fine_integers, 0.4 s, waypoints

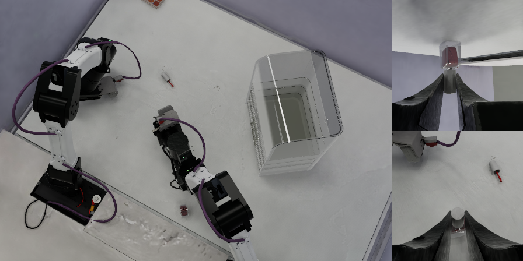R 299 172 64, 56 81 -18, 82 -57 0, 15. L 213 460 49, -45 34 -83, -65 -76 3, 16. Camera -108 -178 1449, 29 16 -94, 48 -88 0
29904,17223,6446,-18029,-9516,-15132,1511,21305,46045,4875,-26675,9986,8371,1552

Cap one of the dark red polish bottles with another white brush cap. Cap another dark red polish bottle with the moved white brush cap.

29808,17398,6246,-17743,-9462,-15262,0,21220,45972,4875,-26748,9923,8263,0
